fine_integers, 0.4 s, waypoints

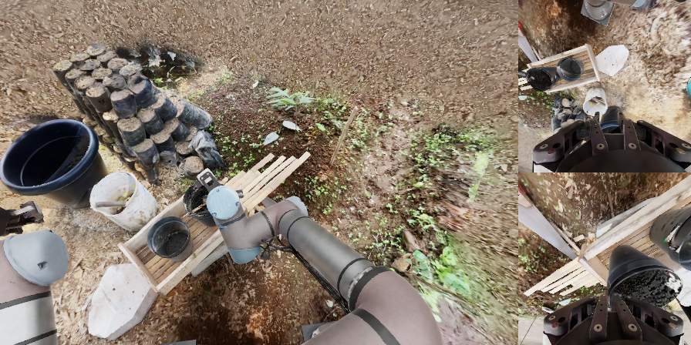R 483 44 282, 55 7 -83, -9 100 2, 4. L 314 460 538, 41 10 -91, -38 92 -7, 40. Camera 4 -24 1112, 56 -6 -83, -12 -99 0
48308,4406,28204,-1031,25545,602,447,31438,45972,53775,-5538,26476,170,3957

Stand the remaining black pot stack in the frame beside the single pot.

48334,4272,25915,-1037,25589,589,0,31447,45992,53767,-5539,26479,173,3985
